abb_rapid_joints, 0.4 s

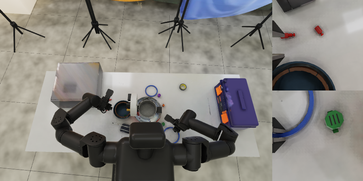R joints -26 -64 68 -120 -51 69 -6, 212 -285 17, 0 0 -100, 83 -55 0, 9. L joints -46 62 -68 -101 99 60 35, 365 284 85, 14 -5 -99, -37 -93 -1, 32. Camera -19 35 1404, 38 1 -92, 3 -100 0
T_ROB_R: MoveAbsJ [-25.9,-63.8,67.7,-120.1,-51.0,68.9,-6.4], vmax, fine, tool0;
T_ROB_R: g_MoveTo 9.4;
T_ROB_L: MoveAbsJ [-46.4,61.7,-68.2,-100.9,98.9,59.5,34.6], vmax, fine, tool0;
T_ROB_L: g_MoveTo 31.9;

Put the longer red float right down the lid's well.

T_ROB_R: MoveAbsJ [-25.9,-63.8,67.7,-120.1,-50.9,68.8,-6.2], vmax, fine, tool0;
T_ROB_R: g_MoveTo 0.0;
T_ROB_L: MoveAbsJ [-46.8,61.1,-68.4,-96.4,101.5,61.1,35.4], vmax, fine, tool0;
T_ROB_L: g_MoveTo 32.7;
